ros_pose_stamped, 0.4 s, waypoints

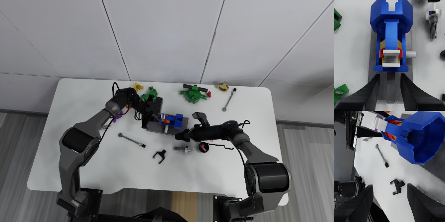R 283 -92 124, 1 82 -57, 28 -55 -79, 52. L 380 25 87, -6 -49 -87, -99 13 0, 33. Camera 58 -45 958, 38 3 -92, 5 -100 -1
right_pose: {position: {x: 0.2835, y: -0.0918, z: 0.1243}, orientation: {x: -0.878, y: -0.121, z: -0.068, w: 0.459}}
right_gripper: {position: 0.0521}
left_pose: {position: {x: 0.3797, y: 0.0246, z: 0.0873}, orientation: {x: 0.638, y: -0.726, z: 0.169, w: 0.193}}
left_gripper: {position: 0.0331}

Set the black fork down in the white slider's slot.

right_pose: {position: {x: 0.2829, y: -0.0832, z: 0.1301}, orientation: {x: -0.866, y: -0.222, z: -0.077, w: 0.441}}
right_gripper: {position: 0.0523}
left_pose: {position: {x: 0.3508, y: 0.0258, z: 0.1530}, orientation: {x: 0.690, y: -0.681, z: 0.186, w: 0.161}}
left_gripper: {position: 0.0345}
